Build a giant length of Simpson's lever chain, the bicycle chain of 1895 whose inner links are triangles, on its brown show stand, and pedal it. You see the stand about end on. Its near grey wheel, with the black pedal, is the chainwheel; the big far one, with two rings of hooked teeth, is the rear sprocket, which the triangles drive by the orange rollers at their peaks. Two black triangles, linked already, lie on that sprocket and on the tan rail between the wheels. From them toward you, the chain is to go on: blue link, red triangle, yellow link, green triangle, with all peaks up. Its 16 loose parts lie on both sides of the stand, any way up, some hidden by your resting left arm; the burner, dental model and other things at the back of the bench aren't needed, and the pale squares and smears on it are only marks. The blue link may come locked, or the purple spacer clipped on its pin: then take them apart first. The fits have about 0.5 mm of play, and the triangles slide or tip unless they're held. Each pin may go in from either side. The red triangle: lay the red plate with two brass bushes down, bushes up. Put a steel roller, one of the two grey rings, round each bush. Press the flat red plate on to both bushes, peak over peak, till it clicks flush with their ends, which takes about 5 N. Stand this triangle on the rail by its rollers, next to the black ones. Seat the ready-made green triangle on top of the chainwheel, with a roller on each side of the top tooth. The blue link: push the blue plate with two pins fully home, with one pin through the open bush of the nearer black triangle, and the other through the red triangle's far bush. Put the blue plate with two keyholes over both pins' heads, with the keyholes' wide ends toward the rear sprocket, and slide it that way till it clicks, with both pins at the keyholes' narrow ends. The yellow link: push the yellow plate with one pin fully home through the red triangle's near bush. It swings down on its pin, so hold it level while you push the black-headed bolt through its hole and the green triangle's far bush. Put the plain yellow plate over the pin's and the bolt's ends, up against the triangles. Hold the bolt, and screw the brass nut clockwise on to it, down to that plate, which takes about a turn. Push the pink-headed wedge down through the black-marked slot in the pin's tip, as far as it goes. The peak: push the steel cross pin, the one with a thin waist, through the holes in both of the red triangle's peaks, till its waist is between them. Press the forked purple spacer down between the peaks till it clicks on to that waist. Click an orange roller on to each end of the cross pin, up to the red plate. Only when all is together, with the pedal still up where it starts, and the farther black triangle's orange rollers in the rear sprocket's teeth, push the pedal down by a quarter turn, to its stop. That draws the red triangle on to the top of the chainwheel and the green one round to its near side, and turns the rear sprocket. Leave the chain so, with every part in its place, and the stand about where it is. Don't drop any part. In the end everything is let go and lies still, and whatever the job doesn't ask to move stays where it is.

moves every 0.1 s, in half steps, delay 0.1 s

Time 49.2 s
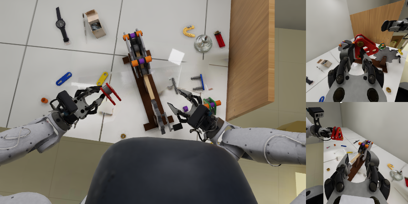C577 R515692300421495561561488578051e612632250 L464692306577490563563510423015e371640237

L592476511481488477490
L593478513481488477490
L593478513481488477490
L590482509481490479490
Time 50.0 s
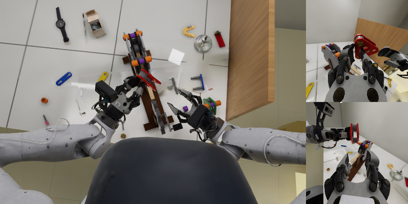C577 R515692300421495561561488578051e612632250 L493686312562489578574476438015e383657251

L508496498
L502498498
L504498498
L504498498
L504496498
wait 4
R485500511
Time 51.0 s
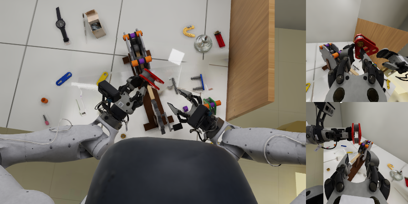C577 R515692300421495561561488578051e612633251 L494686312561489578574475438015e384659250

R471500520500496502500
R454498530500494504500
R448500535498494502500
R446500533
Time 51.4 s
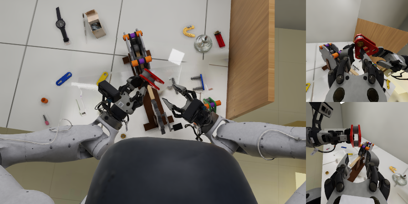C577 R508692306419495559559489580051e608634254 L494686312561489578574475438015e384659250

R450498531500496502500
R452498527
R456500528
R463500520
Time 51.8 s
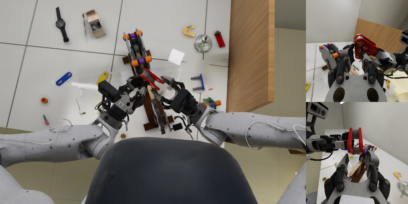C577 R499691312419494558558490581051e602636259 L494686312561489578574475438015e384659250

R469500516
R481500509
R492500502
R498502498498500500492
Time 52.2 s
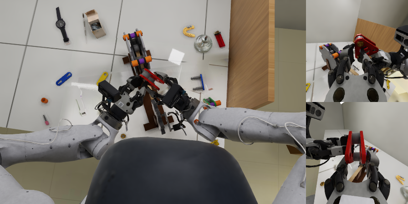C577 R496691314419494558558489581051e598637262 L494686312561489578574475438015e384659250

R500504500498500500492
R500502500500500500484
R500502500500500500484
R500502500500500500484
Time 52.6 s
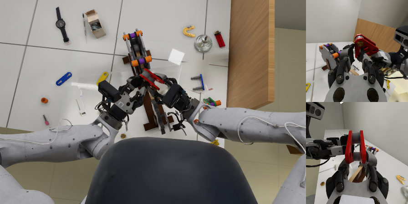C577 R496691314418494558558490581033e598637262 L494686312561489578574475438015e384659250

R500500500500500500484
R500500500500500500492
R500500500500500500492
R500500500500500500492
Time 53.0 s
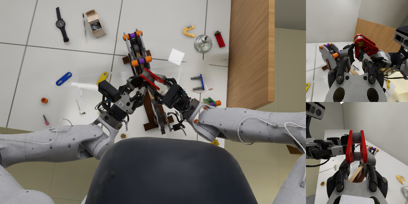C577 R496691314418494558558490581033e598637262 L494686312561489578574475438015e384659250

hold
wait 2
L498502500500500500514
L498502500500500500507
hold
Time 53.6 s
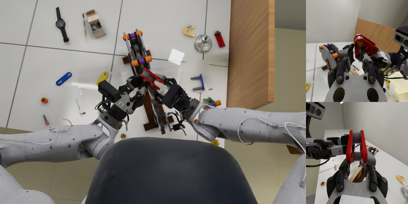C577 R496691314419494558558490581033e598637262 L494685312562488578574475438023e384659250

L500504500
hold
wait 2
L487504487
L477506473
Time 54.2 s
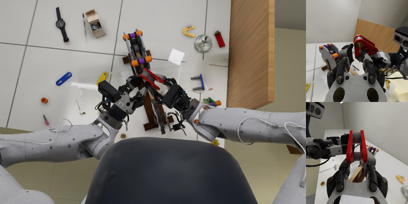C577 R496691314419494558558490581033e598637262 L494686311561488578574475438021e383659249

L464510456
L459510446
L465512454
L476508467
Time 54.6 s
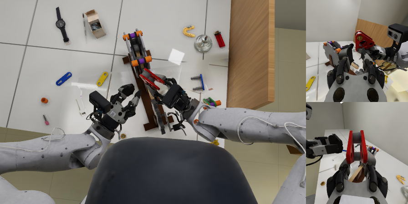C577 R496691314419494558558490581033e598637262 L486687303561488578574475438021e379656245

L489504483
L496502494
hold
hold
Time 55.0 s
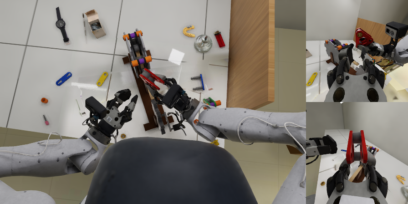C577 R496691314419494558558490581033e598637262 L485688301561489578574475438021e378654243

L488508503496502504517
L475518509491504510517
L445538525481504525511
L422554536472506534500
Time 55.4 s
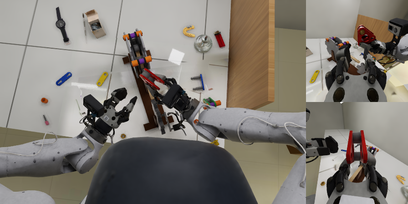C577 R496691314419494558558490581033e598637262 L480693302565501576574475437037e375648239

L397562544470508542500
L389566548467510546500
L381566555467508548500
L383564558467508548500
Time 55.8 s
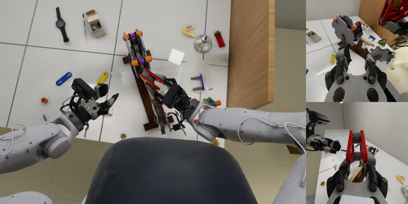C577 R496691314419494558558490581033e598637262 L460708309564541565575483436038e369635232

L385564558467508548500
L385562558467508546500
L389562558465508546500
L391564558465510546500
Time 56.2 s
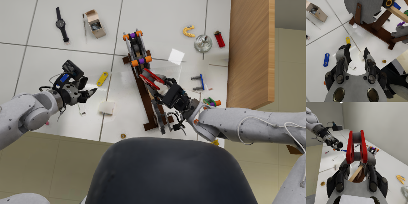C577 R496691314419494558558490581033e598637262 L436724318547576544575492434038e370634235

L393564558465510544500
L391566556465510546500e540552578
L399564554467510544500e550556581
L407564549468508540500
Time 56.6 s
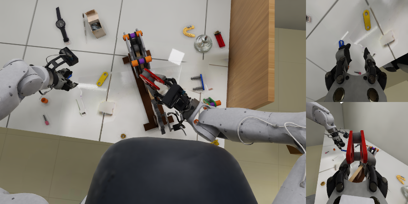C577 R496691314419494558558490581033e598637262 L413738327521596518570498429038e377641249

L424554538474506533500
L440540535480504527500
L459528522487502519500
L477516517491502512500
